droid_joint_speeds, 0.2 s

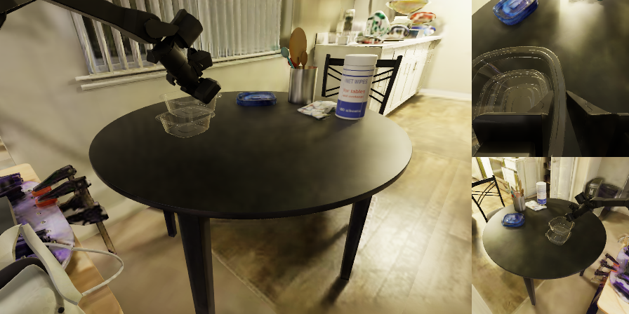R joints -5 121 100 -29 -9 6, 561 -17 127, 65 11 -75, -5 -98 -19, 13. Camera 120 -576 295, 63 62 -46, 69 -72 -3

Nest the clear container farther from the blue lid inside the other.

[0.18, 0.07, 0.05, 0.02, -0.15, -0.15, 1.00]
